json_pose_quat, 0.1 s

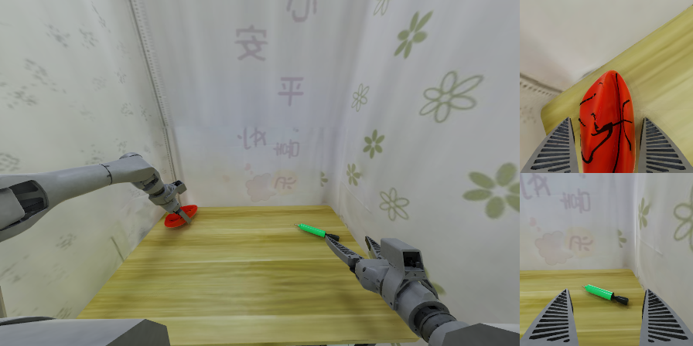R 215 -256 181, 94 1 -35, 0 -100 0, 119. L 481 447 34, 39 0 -92, -49 -85 -20, 113. Base. Camera -124 23 593, 89 1 -45, 1 -100 0
{"right": {"position": [0.215, -0.256, 0.181], "rotation": [0.003, -0.821, -0.001, -0.571], "gripper": 0.119}, "left": {"position": [0.481, 0.447, 0.034], "rotation": [0.054, -0.942, 0.273, -0.189], "gripper": 0.113}, "base": [0.000, 0.000, 0.000]}

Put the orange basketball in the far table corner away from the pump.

{"left": {"position": [0.482, 0.445, 0.033], "rotation": [0.054, -0.942, 0.273, -0.190], "gripper": 0.120}}
